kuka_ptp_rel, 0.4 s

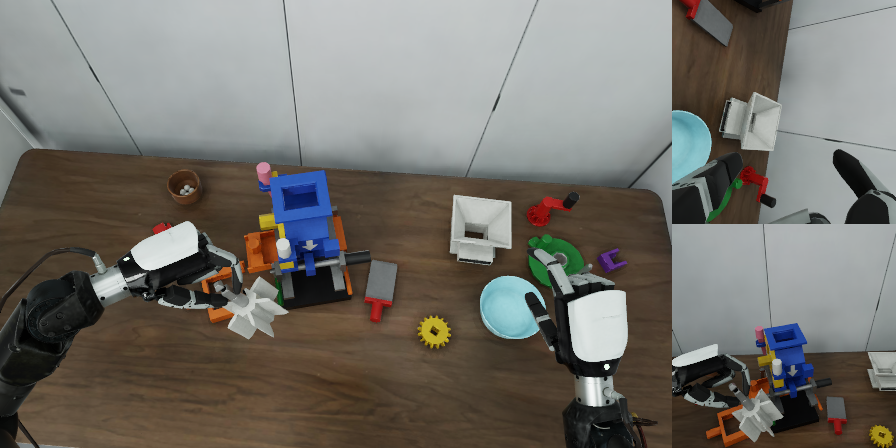R joints 4 -63 12 -28 -23 13 -31, 404 -315 251, 74 38 -55, 54 15 83, 69, tips -13 111 183, -9 200 178, -16 123 108, -30 128 112, -51 130 118. L joints -27 49 -10 -29 -9 12 -40, 348 119 241, -37 -65 -67, 58 -72 38, 12, tips 43 145 166, 42 175 161, 39 129 100, 54 131 101, 76 130 103. Camera 102 -56 1005, 44 4 -90, 8 -100 0

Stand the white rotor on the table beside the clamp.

R: GRIP(75.8)
L: PTP_REL {A1 1.71, A2 0.49, A3 -6.52, A4 -6.55, A5 11.45, A6 4.90, A7 -0.70}
L: GRIP(4.9)
